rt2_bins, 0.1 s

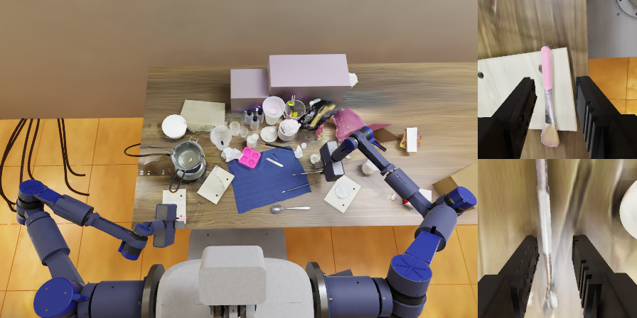R 483 -385 13, -1 11 -99, 100 9 0, 20. L 253 237 81, 23 -17 -96, -97 8 -25, 23. Camera 57 -12 1310, 35 0 -94, -2 -100 0

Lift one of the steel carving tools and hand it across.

0 128 128 128 128 128 128 255 128 128 128 128 128 128 181
